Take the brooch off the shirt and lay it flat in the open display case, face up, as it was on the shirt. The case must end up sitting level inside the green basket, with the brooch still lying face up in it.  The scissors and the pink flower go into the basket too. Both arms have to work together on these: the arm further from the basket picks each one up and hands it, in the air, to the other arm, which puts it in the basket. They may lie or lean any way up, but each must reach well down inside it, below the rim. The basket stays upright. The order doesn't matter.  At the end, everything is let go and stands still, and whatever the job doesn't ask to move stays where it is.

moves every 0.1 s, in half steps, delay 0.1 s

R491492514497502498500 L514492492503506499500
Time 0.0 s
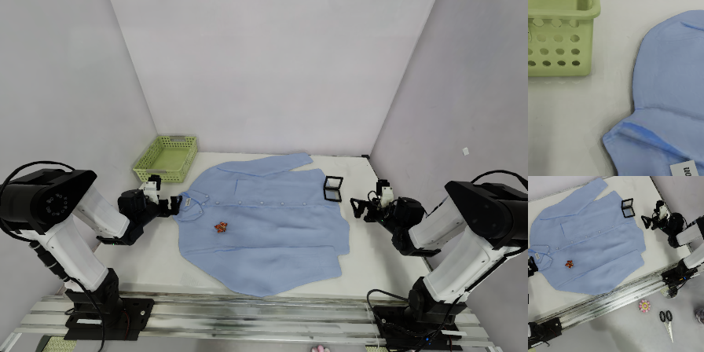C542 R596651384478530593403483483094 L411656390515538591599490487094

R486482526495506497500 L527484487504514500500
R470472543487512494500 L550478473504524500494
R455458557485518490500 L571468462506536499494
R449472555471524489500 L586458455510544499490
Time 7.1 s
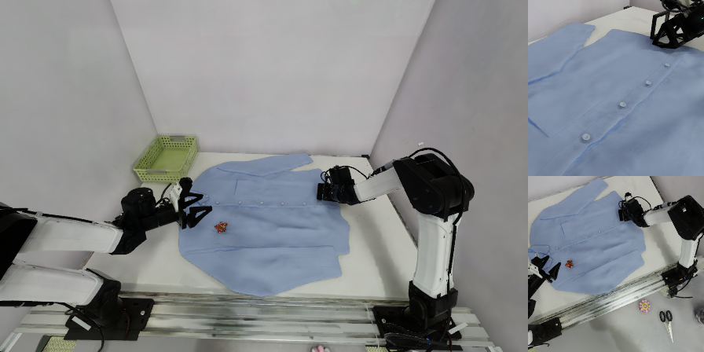C542 R577668411508567574401499512094 L456634365579521558560498420064

R500506496497500501495
R500506496497500501490
R502506497498500499490
R503506495497500498490
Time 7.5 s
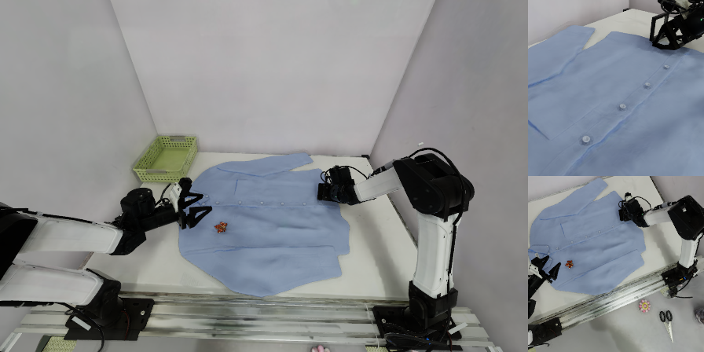C542 R577668411507567574401499511082 L456634365579520558560498420064

R503506495497502498490
R503506495498502499490
R505508496498502499490
R508508495498504499490
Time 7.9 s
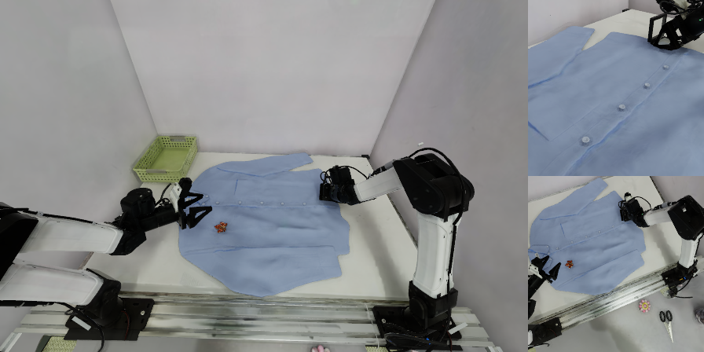C542 R576668411507567574401499510070 L456634365579520558559499420064

R506506494497504501490
R505506496497502501495
R506508494497504501495
R503478499503504502495 L502498501496498502500
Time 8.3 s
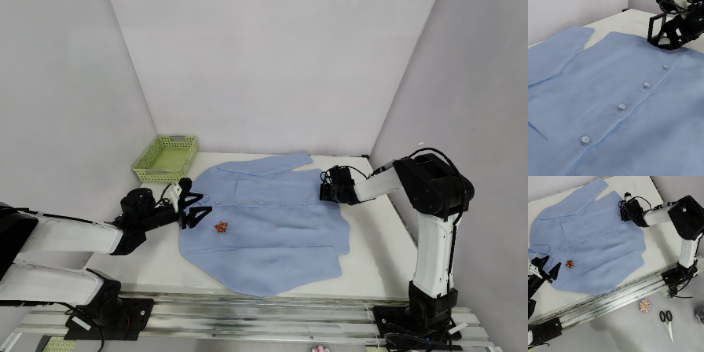C542 R576668411507567574401499510070 L456634365579520558559499420064

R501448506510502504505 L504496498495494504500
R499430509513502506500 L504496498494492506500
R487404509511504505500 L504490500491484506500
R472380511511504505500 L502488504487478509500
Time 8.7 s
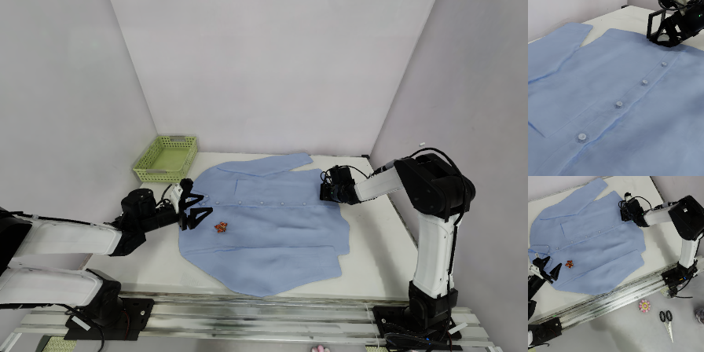C542 R577667410507568573401500510070 L457634363579522558559499420064

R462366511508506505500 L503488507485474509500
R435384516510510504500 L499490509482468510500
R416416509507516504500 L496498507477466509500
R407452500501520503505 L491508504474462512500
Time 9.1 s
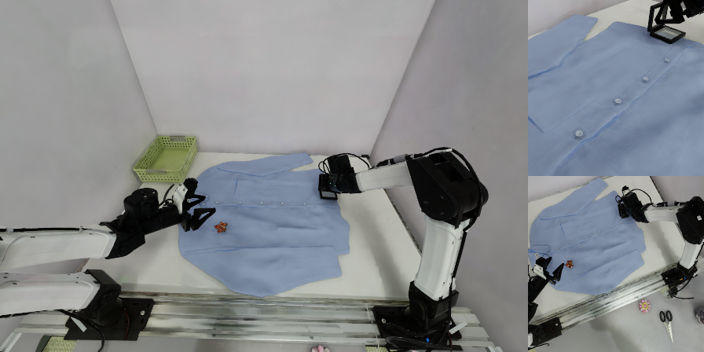C542 R569653412506566575400499509065 L460633361573528562565499424064

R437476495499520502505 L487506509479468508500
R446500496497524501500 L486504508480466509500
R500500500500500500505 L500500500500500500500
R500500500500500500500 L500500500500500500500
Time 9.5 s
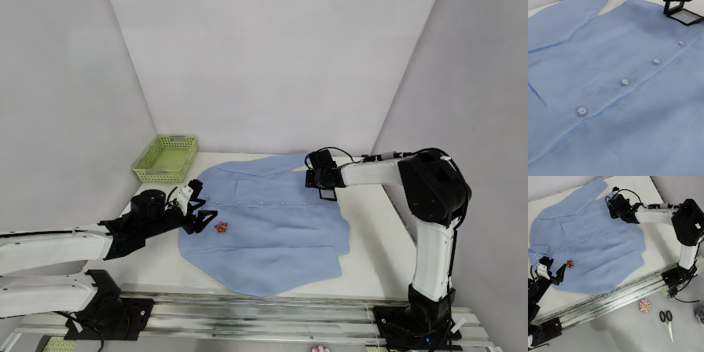C542 R558654411509569572401501511058 L460636359566537565571496430064

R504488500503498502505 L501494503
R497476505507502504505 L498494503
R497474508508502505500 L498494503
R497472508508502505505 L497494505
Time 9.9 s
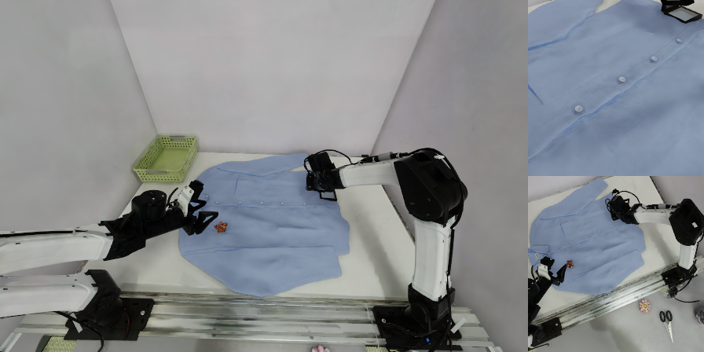C542 R559655411509570571401502511052 L461636359567537564570496429064

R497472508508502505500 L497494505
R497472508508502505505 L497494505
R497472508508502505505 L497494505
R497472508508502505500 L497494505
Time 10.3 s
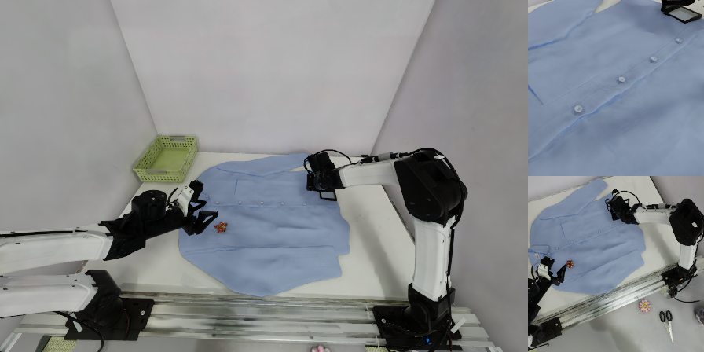C542 R559655411509570571401502510046 L461636359567537564570496429064

R497472508508502505505 L497494505
R497472508507502507500 L497494505
R497474508507504507505 L498494503
R497474508508504505505 L499494502
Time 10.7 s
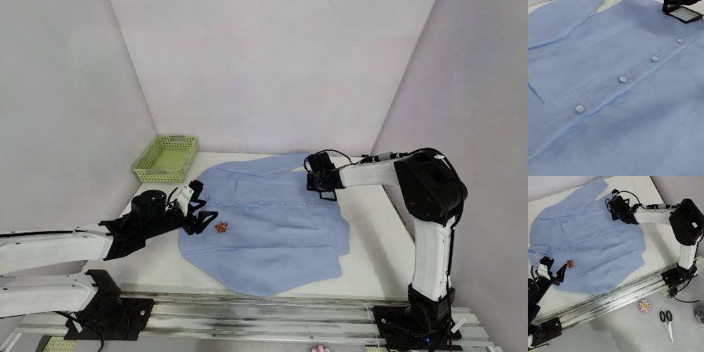C542 R559655411508570571401502510041 L460636359567537565571496429064

R497472508508504505500 L499496502
R497472508508504505505 L501494503
R497472508508504505500 L499496502
R497472508508504505505 L500496500
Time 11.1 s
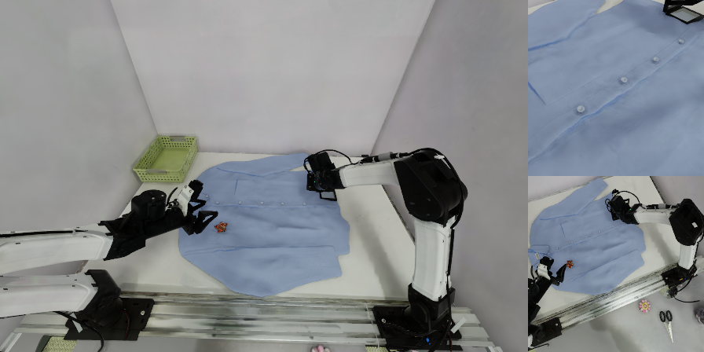C542 R559655411508570571401502510034 L460636360567537565571496429064

R497472508508504505505 L499496502
R497472508508504505500 L500496500
R497474508508504505505 L500496500
R497474508508502505500 L500496500
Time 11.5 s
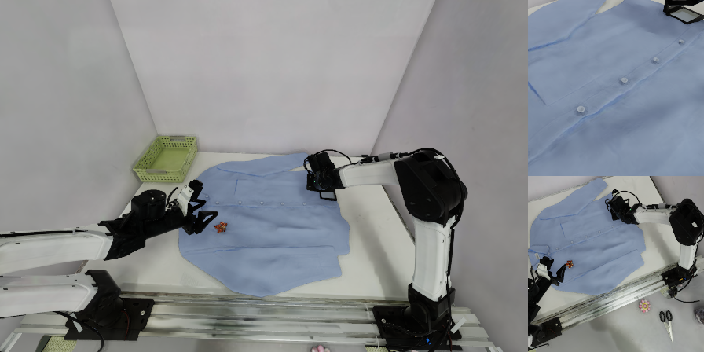C542 R559655411508570571401502510029 L460636360567536565571496429064

R497474508507502504505 L500496500
R498476506507502504505 L500496500
R500480504505502503500
R500480504505502503505 L500496500
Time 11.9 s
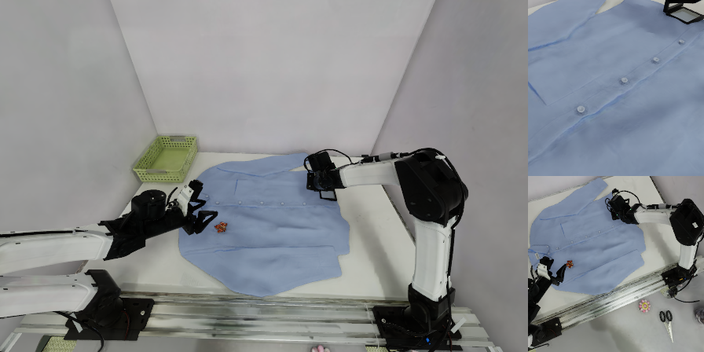C542 R559655411508570571401501510022 L460635360567536565571496429064

R500480504505502503500
R500480504505502503505
R500480504505502503505
R500482504505502503500
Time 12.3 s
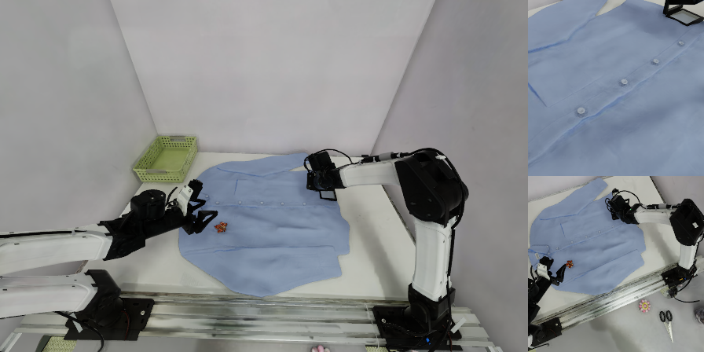C542 R559654411508569572401501510016 L460635360567536565571496429064

R500486504503502502505
R501494503
R501498503502502501505
R501500503502502501505
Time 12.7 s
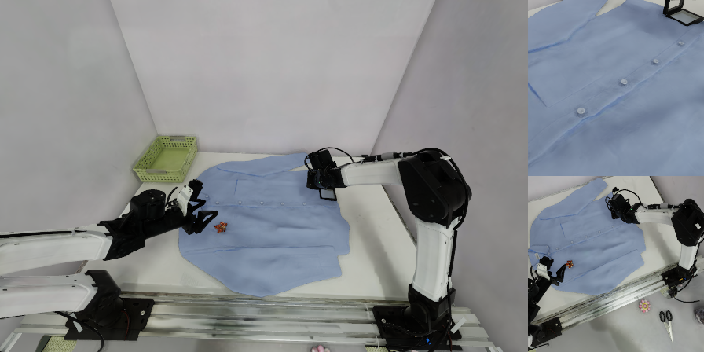C542 R558652411507568573401499511011 L460635360567536565571496429064

hold
R501500503500500500505
hold
R501500503501500498505
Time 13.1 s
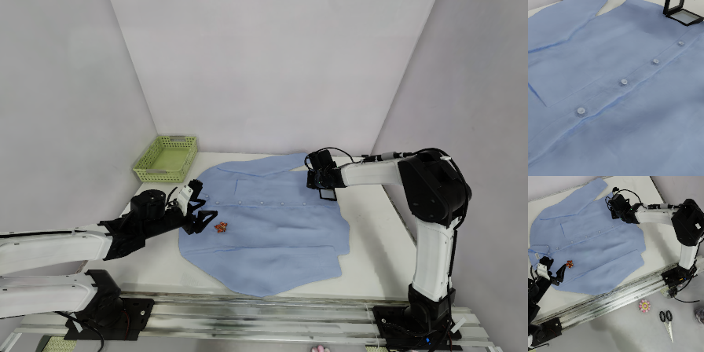C542 R558652411507568573401499511004 L460635360567536565571496429064

R501500503501500498505
hold
R501500503500500500505
hold
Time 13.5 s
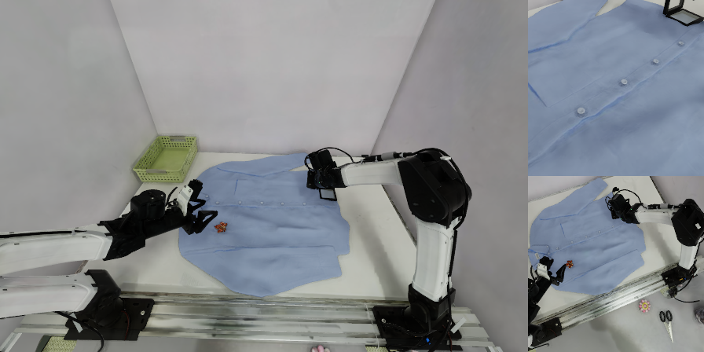C542 R558652412507568573401499511000 L460635360567536565571496429064

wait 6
R513490499504500500540
R527478496508500503540
R552476488513498501540
R573480478516496501540
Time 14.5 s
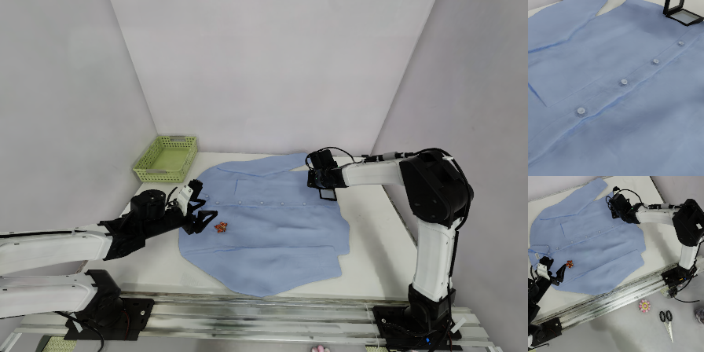C542 R561650411507566575401497512043 L460635360567536565571496429064

R576504482514494500540
R560524491511492498534
R531528500508490498514
R506534509504490498507
